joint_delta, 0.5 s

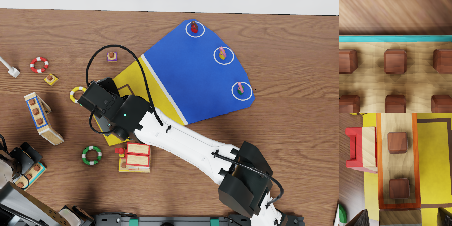R joints 59 120 108 -50 12 25, 298 169 147, 42 25 -87, 51 -86 0, 49. L joints 51 81 37 -32 0 1, 160 453 33, 16 19 -97, 77 -64 0, 99. Camera 15 40 893, 36 -3 -93, 0 -100 3

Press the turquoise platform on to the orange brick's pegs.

R500500500500500500501 L500500496504500500461
